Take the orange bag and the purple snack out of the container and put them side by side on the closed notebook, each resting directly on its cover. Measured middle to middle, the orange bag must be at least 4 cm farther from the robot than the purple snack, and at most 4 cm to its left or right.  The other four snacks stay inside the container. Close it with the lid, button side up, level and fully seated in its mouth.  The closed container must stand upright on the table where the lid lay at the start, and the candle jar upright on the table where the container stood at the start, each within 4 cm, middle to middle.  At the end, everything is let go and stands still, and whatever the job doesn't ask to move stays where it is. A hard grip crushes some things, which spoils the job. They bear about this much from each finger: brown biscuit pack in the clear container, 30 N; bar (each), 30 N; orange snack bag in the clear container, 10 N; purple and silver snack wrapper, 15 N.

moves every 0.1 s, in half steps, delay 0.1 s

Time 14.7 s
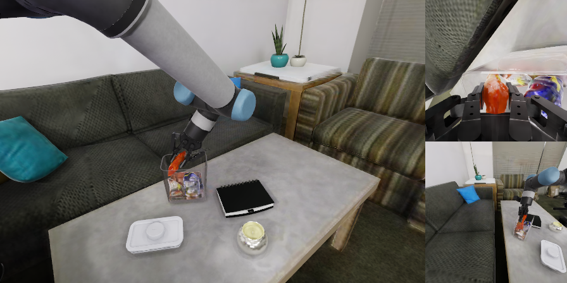C529 R465611415446583489584553484029

hold
hold
hold
R517484501503508500500
R560442498506530499500
R607388489513554500500
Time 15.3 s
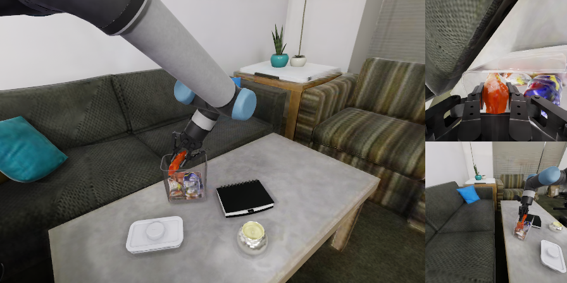C529 R468607414445583494583553481029

R634352475514570501500
R625352466516568502500
R590388469510550503500
R541448483506524502500
R511486496502506501500
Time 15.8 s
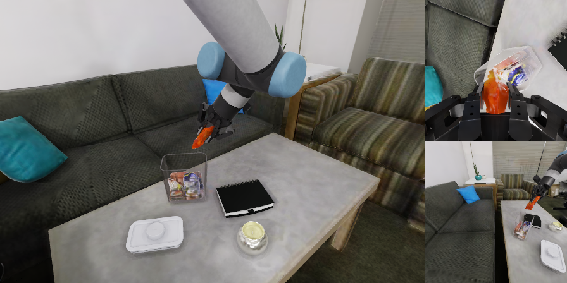C529 R492581409448582525568557453029

hold
hold
R497504500
hold
hold
R498504499
R498504499
R498504499
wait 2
R509510502500504500500
R533530510501514498500
R568558517502528497500
R600586522504542495500
